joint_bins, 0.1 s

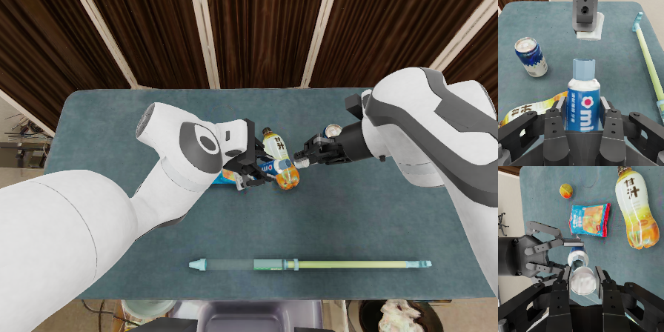R joints 8 -3 -10 -132 50 116 -78, 488 -120 266, -1 69 -72, 5 -72 -69, 27. L joints 5 5 -25 -134 -67 138 74, 484 -39 202, 5 -70 -71, -100 -6 0, 38. Camera 220 -12 859, 38 3 -93, 7 -100 -1

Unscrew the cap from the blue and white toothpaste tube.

126 127 127 128 121 129 130 0 128 128 127 127 130 131 125 0
